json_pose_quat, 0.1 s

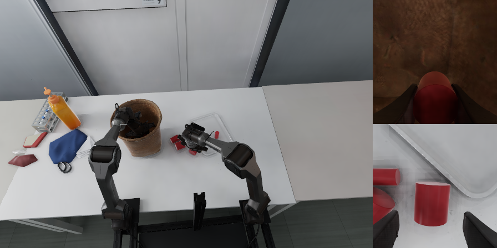R 323 -47 76, 22 -10 -97, -52 -86 -3, 66. L 386 205 104, 3 -27 -96, 20 -94 27, 35. Camera -192 -12 1057, 56 0 -83, -4 -100 -3
{"right": {"position": [0.323, -0.047, 0.076], "rotation": [0.017, 0.956, -0.268, 0.120], "gripper": 0.066}, "left": {"position": [0.386, 0.205, 0.104], "rotation": [0.136, 0.986, 0.100, 0.001], "gripper": 0.035}}

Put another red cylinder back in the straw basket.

{"right": {"position": [0.318, -0.045, 0.071], "rotation": [0.029, 0.953, -0.279, 0.113], "gripper": 0.068}, "left": {"position": [0.386, 0.203, 0.082], "rotation": [0.147, 0.982, 0.120, -0.020], "gripper": 0.000}}
